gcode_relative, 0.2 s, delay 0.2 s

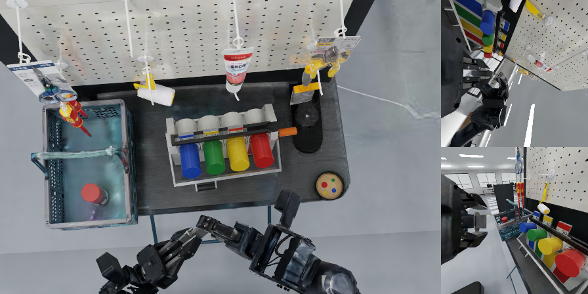R 407 24 305, 38 76 -53, -26 -46 -85, 55. L 388 63 288, 57 -78 26, -78 -41 47, 14. Camera 280 4 1603, 22 -1 -97, -4 -100 0

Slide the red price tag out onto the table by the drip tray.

T1 G91 G1 X8.9 Y-11.2 Z1.1 A-4.1 B-2.9 C-0.3 S56.2
T2 G91 G1 X-12.7 Y17.2 Z-5.4 A0.0 B0.0 C0.0 S0.0
